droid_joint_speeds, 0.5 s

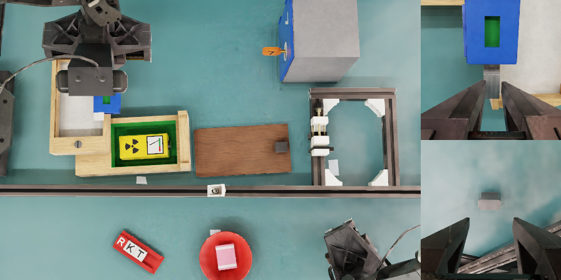R joints 40 20 15 4 79 8, -215 -232 52, 22 -36 -91, 86 51 0, 40. L joints 23 1 32 -11 68 115, 77 194 103, -22 9 -97, -4 99 10, 13. Camera -162 14 804, 18 1 -98, 1 -100 -1

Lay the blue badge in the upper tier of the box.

[0.00, 0.00, 0.00, 0.00, 0.00, 0.00, 0.41, 0.02, -0.23, 0.39, 0.01, -0.11, 0.06, 1.00]
